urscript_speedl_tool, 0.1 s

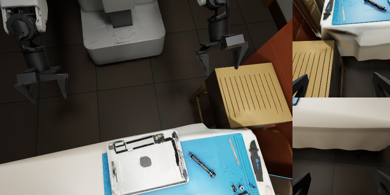R -314 522 165, 9 65 -76, -97 -12 -22, 89. L 242 491 251, 22 59 -78, -98 14 -17, 89. Base. Camera 591, 0 95 30, 100 0 0

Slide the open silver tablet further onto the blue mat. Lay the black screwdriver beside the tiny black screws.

speedl(in_tool([0.000, 0.000, 0.000, 0.00, 0.00, 0.00]), a=5) # right
rq_move(2) # right
speedl(in_tool([0.000, 0.000, 0.000, 0.00, 0.00, 0.00]), a=5) # left
rq_move(3) # left
set_base([0.042, -0.023, 0.00])
